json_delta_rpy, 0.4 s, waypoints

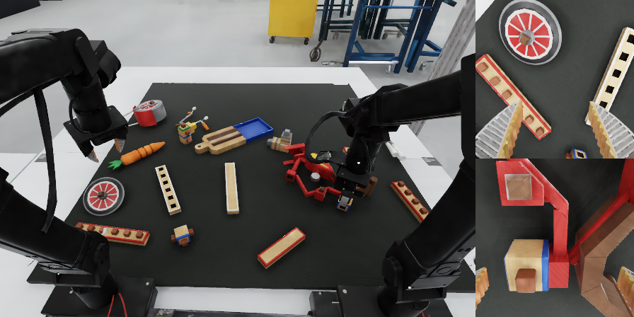R 269 -264 70, 11 -6 -99, 88 -45 12, 90. L 242 318 203, 18 18 -97, 72 -69 0, 48. Camera -195 -3 566, 75 4 -66, 4 -100 -1

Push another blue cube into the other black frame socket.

{"right": {"position": {"x": 2.6, "y": -0.1, "z": 4.0}, "rotation": {"roll": -0.1, "pitch": -0.6, "yaw": -0.3}}, "left": {"position": {"x": -22.1, "y": -37.5, "z": -26.3}, "rotation": {"roll": -0.4, "pitch": 4.6, "yaw": -24.4}, "grip": 0.63}}
